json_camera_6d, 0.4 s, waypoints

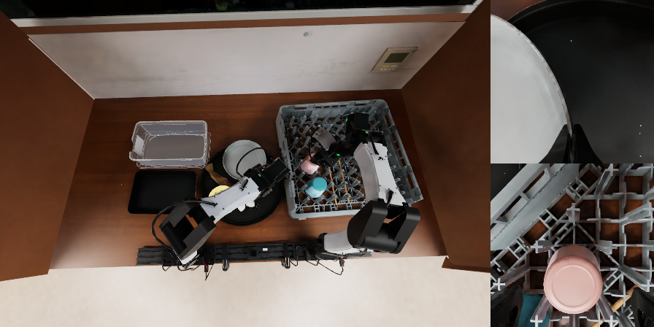R 285 -37 812, -31 8 95, 66 -70 28, 78. L 59 46 860, 1 -14 99, 60 79 11, 4. Camera 895, -1 -36 -93
{"right": {"position": [0.285, -0.037, 0.812], "rotation": [-0.684, -0.712, -0.160, 0.662, -0.697, 0.276], "gripper": 0.078}, "left": {"position": [0.059, 0.046, 0.860], "rotation": [0.799, -0.593, -0.094, 0.601, 0.792, 0.107], "gripper": 0.004}}

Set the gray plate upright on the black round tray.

{"right": {"position": [0.285, -0.032, 0.824], "rotation": [-0.683, -0.713, -0.159, 0.662, -0.696, 0.278], "gripper": 0.079}, "left": {"position": [0.057, 0.052, 0.868], "rotation": [0.799, -0.595, -0.089, 0.601, 0.792, 0.108], "gripper": 0.000}}
